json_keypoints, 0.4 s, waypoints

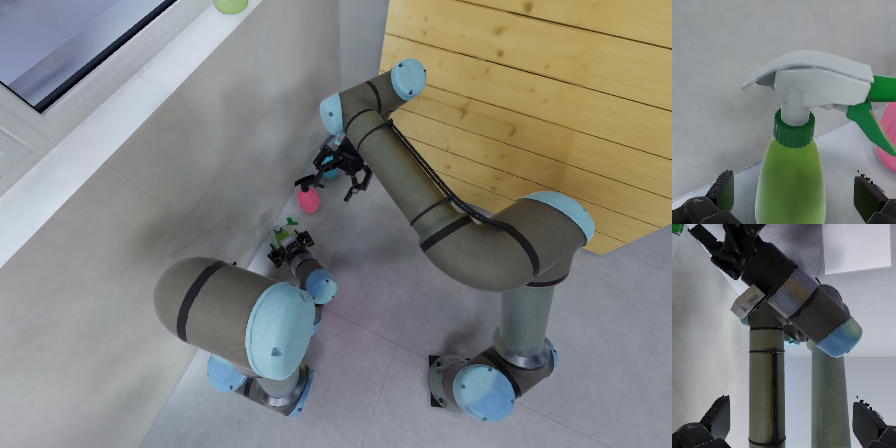R 409 88 377, -85 42 -32, -44 -90 0, 87. L 382 258 99, 63 54 -56, 65 -76 -1, 87. Camera 59 15 965, 41 7 -91, 9 -99 -4
{"right": {"points": [510.8, 37.4, 415.7, 432.5, 135.8, 377.4, 385.1, 39.7, 377.3]}, "left": {"points": [307.0, 192.8, 165.9, 416.8, 217.1, 98.1, 347.6, 298.4, 99.2]}}

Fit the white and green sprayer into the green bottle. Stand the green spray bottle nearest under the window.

{"right": {"points": [511.0, 37.7, 416.6, 432.7, 136.0, 377.9, 385.4, 39.4, 377.5]}, "left": {"points": [293.9, 184.1, 179.7, 404.0, 206.9, 111.6, 335.4, 289.4, 112.8]}}
